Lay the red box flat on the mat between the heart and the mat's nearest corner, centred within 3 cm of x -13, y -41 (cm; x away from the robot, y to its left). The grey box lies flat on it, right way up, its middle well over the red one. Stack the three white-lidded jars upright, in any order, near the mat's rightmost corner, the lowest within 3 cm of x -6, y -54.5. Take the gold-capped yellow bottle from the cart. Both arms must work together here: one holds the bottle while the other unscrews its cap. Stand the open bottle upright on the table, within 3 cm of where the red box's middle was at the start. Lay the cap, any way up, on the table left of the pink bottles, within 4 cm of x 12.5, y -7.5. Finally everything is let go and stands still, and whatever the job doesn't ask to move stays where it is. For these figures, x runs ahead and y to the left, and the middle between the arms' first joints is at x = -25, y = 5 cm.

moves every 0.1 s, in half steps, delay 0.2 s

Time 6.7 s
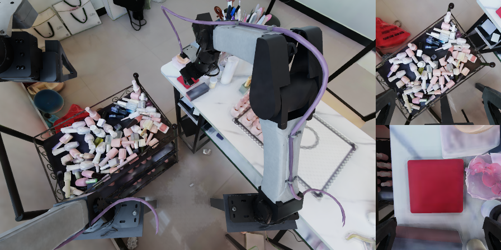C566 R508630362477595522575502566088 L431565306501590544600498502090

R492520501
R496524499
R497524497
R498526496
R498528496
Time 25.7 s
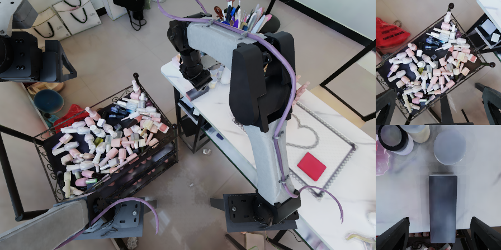C566 R512627351521597516559501419061 L431565306501590544600498502089

R506532502
R507530501
R507530498
R507526498
R507526498
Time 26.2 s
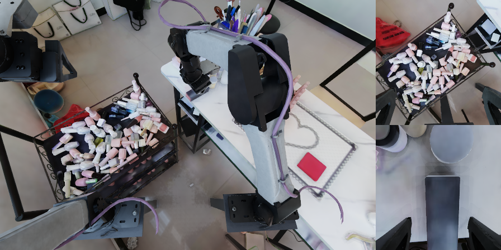C566 R512632350521597515558500419059 L431565306501590544600498502089

R508528499
R508530499
R507526498
R507520498
R507514498
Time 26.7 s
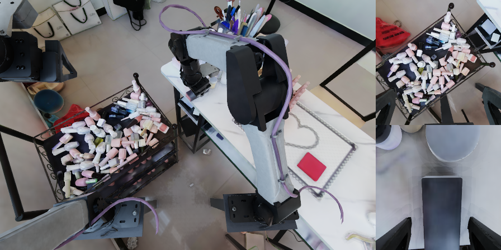C566 R512635350521597515558500419059 L431565306501590544600498502089

R507512498
R507510498
R508512497
R508512497
R508512497
R508510497
R508510497
R508510497
R508510497
R508510497
R508510497
R507508498
R506506500
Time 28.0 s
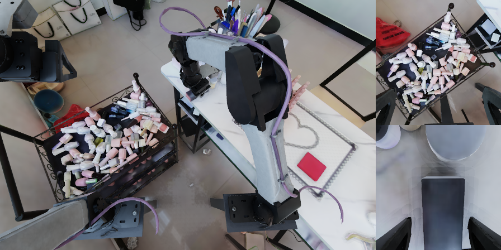C566 R512636350521597515558500419059 L431565306501590544600498502089

hold
hold
hold
hold
R503500500501500498460
